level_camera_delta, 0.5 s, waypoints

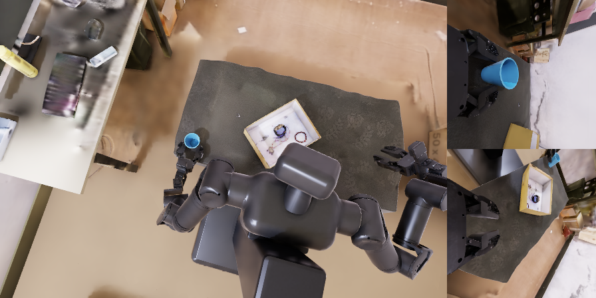R 701 1142 162, -33 83 45, 81 0 59, 34. L -165 1366 251, 24 31 92, 97 1 -25, 63. Camera 1403, 0 99 16, 100 0 0

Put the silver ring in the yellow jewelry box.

R500500500500500500501 L500500500500500500519
